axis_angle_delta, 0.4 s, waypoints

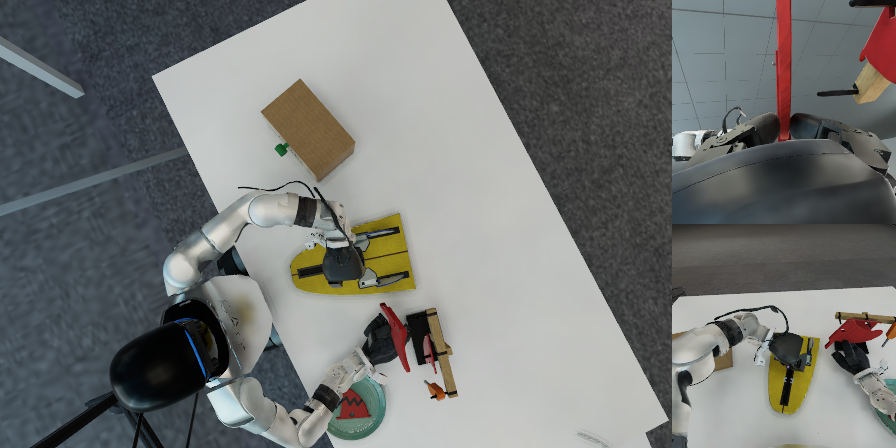R 336 -162 125, 31 55 77, 95 -20 -24, 6, tips -20 75 119, -21 96 120, -53 48 55. L 289 10 66, -1 1 -100, -55 -84 -1, 16, tips 23 70 120, 27 103 117, 58 47 55. Camera 298 64 1049, 2 4 -100, 92 -40 0

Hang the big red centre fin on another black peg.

right position: 0.9 0.1 -0.6; rotation: 0.85 0.52 -0.07 4.9; gripper: 0.0; thumb: 0.0 0.0 0.0; index: 0.0 0.0 0.0; middle: 0.0 0.0 0.0
left position: -0.2 -0.4 0.2; rotation: -0.95 0.18 -0.25 1.0; gripper: 0.0; thumb: 0.0 0.0 0.0; index: 0.0 0.1 0.0; middle: 0.0 0.0 0.0
